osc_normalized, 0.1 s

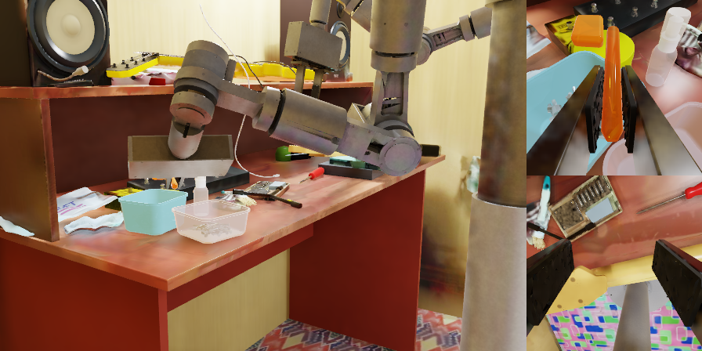R 521 -44 233, 5 20 -98, -12 -97 -20, 57. L 507 417 92, 72 -50 -49, -58 -81 -2, 11. Camera -222 1051 285, 62 -77 -19, -78 -63 0

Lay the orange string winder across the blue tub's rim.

[0.000, 0.000, 0.000, 0.000, 0.000, 0.000, -0.19, -0.012, 0.009, -0.031, 0.000, 0.000, 0.000, 1.00]
